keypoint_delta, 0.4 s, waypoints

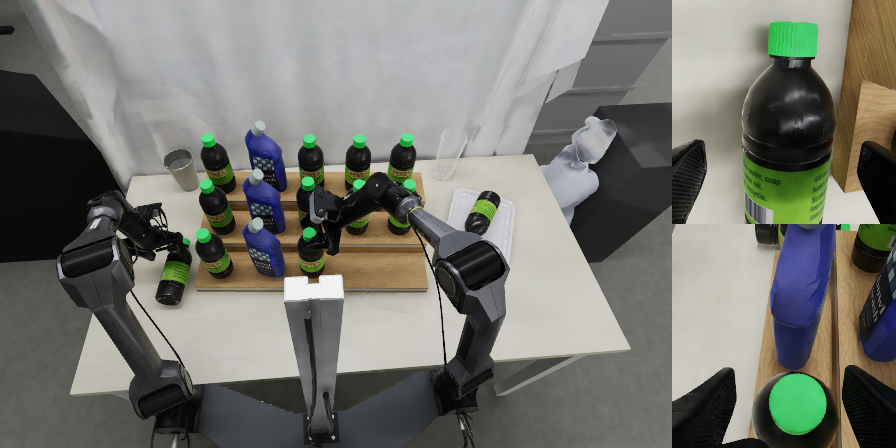R -64 757 479, -74 67 -7, -9 1 100, 62. L -450 894 503, 20 98 0, 98 -20 0, 87. Camera 976, 0 83 56, 100 0 0

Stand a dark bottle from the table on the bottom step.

R515488502501501495501502504 L514545501504499495495501496
